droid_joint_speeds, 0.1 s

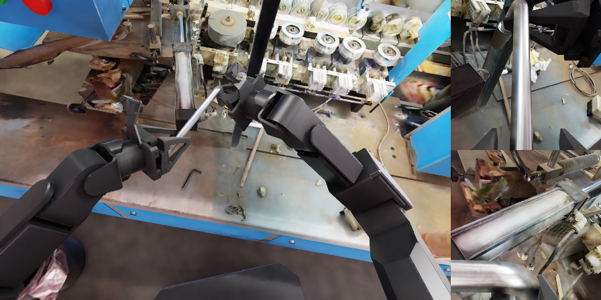R joints -59 20 45 -95 -41 0 57, 573 -7 339, 72 56 -41, 68 -68 27, 16. L joints 63 -50 -59 110 100 6 -35, 470 97 338, 44 -83 -34, -72 -56 41, 41. Camera 230 88 766, 42 -16 -89, -18 -98 9

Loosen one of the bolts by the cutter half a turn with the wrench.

[-0.01, -0.01, 0.02, 0.03, 0.00, 0.00, 0.02, 1.00, 0.31, 0.00, -0.15, 0.02, -0.16, 0.13, -0.34, 0.58]
